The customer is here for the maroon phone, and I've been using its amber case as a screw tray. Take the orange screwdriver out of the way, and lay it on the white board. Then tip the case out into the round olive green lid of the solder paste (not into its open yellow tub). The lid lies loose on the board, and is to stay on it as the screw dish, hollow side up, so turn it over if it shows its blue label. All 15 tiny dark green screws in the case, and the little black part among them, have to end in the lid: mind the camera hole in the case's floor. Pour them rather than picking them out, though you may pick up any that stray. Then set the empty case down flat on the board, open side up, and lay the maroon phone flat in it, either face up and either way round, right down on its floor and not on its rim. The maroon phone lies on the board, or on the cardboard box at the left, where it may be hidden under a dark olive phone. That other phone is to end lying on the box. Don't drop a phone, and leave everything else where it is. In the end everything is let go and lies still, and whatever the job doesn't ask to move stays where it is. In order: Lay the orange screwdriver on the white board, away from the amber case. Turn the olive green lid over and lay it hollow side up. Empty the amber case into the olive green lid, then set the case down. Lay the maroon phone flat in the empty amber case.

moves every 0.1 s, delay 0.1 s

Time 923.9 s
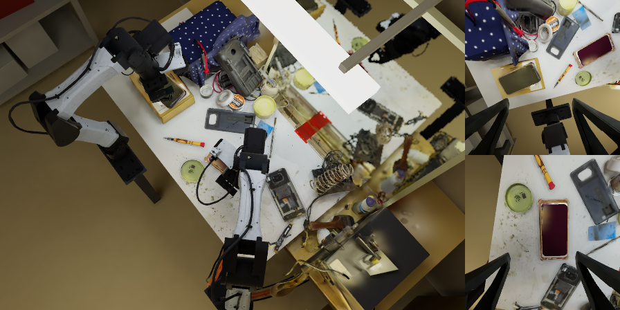C573 R503806332474594522561499579097 L453776387523597509538500408098

R500505498
R500504499
R500502500
R500502500
R500502500
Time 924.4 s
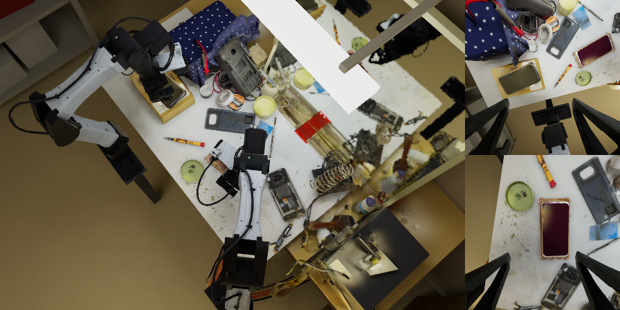C573 R503807331474594521561499580097 L453776387523597509538500408098

R499502500
R499502500
R499502500
R499502500
R499502500
R499502500
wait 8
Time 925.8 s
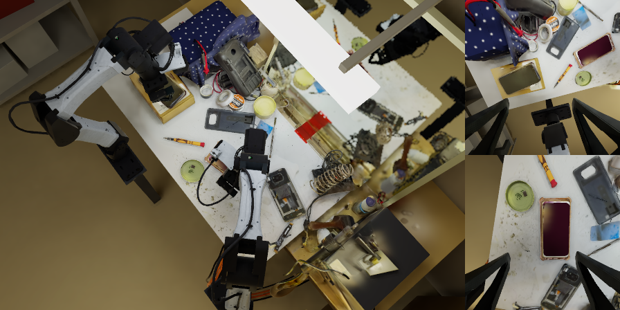C573 R503807331473594520560500580097 L453776387523597509538500408098

hold
hold
hold
hold
hold
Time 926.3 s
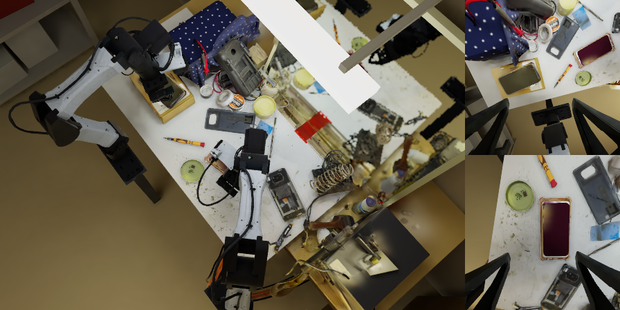C573 R503807331473594521560500580097 L453776387523597509538500408098

done
